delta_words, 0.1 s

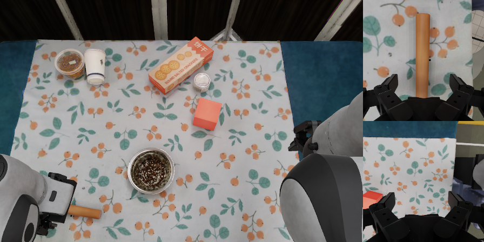R 237 522 100, 1 100 -2, 3 -2 -100, 85. L -314 774 50, -1 100 -10, -15 -10 -98, 85. Camera 831, 2 93 36, 100 -2 0

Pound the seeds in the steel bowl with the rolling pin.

L left 5 down 5 cw 1
